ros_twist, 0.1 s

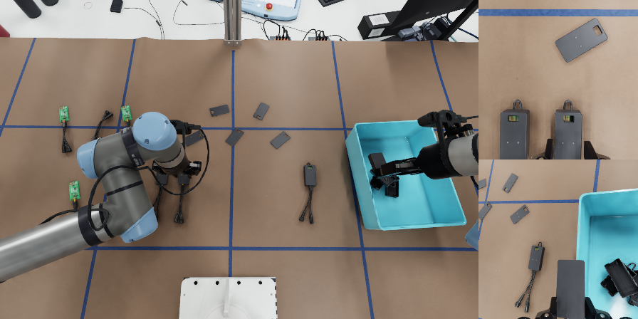R 383 -405 176, 10 32 -94, 12 -95 -30, 37. L 422 145 33, 0 0 -100, -3 -100 0, 42. Camera 193 -21 796, 34 -1 -94, -1 -100 1

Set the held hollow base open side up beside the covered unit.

right_twist: {linear: {x: 0.000, y: 0.000, z: 0.000}, angular: {x: 0.00, y: 0.00, z: 0.00}}
right_gripper: {position: 0.000}
left_twist: {linear: {x: -0.037, y: -0.007, z: 0.007}, angular: {x: 0.00, y: 0.00, z: 0.00}}
left_gripper: {position: 0.043}
